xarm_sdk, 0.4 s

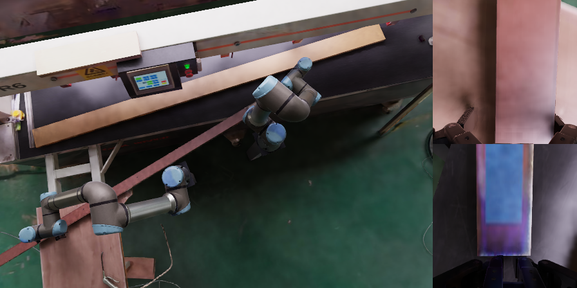R 273 -579 0, -1 0 -100, 99 16 0, 14. L -6 1042 12, 0 0 -100, 99 16 0, 88. Camera -140 110 1701, 14 -6 -99, -38 -92 0
right.set_servo_cartesian([273.3, -579.3, 0.4, -179.7, -0.3, 99.0])
right.set_gripper_position(140)
left.set_servo_cartesian([-6.0, 1041.7, 11.6, 180.0, 0.0, 99.2])
left.set_gripper_position(850)

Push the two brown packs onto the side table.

right.set_servo_cartesian([275.7, -554.7, 0.5, -179.7, -0.3, 99.5])
right.set_gripper_position(139)
left.set_servo_cartesian([-12.9, 1041.7, 9.9, 180.0, 0.0, 99.7])
left.set_gripper_position(849)
